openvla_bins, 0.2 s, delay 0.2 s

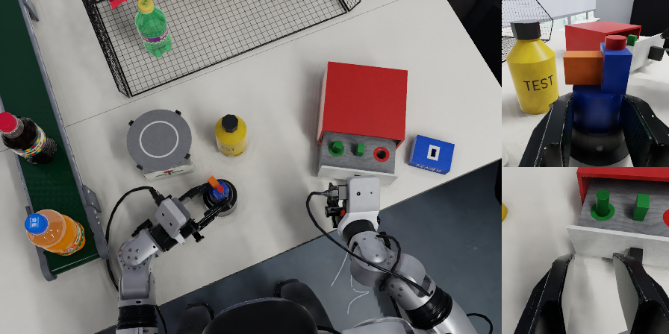R 156 35 879, -13 -63 77, 99 -6 11, 29. L -61 47 892, 76 -61 20, 65 73 -22, 32. Camera 941, 0 -29 -96

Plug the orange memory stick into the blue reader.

111 129 122 124 111 107 93 128 121 110 129 124 127 0
